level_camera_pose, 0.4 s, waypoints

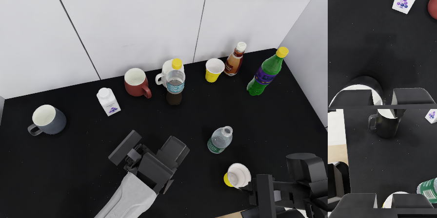R 229 653 51, -72 68 14, 4 -17 99, 1. L -48 669 115, -35 85 41, 65 -10 76, 4. Camera 749, 0 90 43, 100 0 0
R557663263428568514504483599001 L488667279465585541565490576004

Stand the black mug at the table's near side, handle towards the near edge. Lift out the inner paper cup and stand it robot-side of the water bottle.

R557663263428567514503483598016 L487667278464585539565492576000
